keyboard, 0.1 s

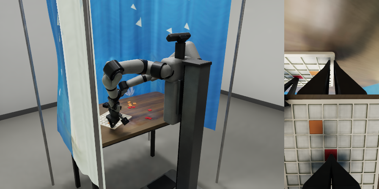R -223 700 1434, -17 94 -28, -86 0 51, 0. L -203 702 1296, -22 97 13, -50 0 -87, 7. Camera 719, 0 34 94, 100 0 0

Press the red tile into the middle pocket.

R> r4 L> x5
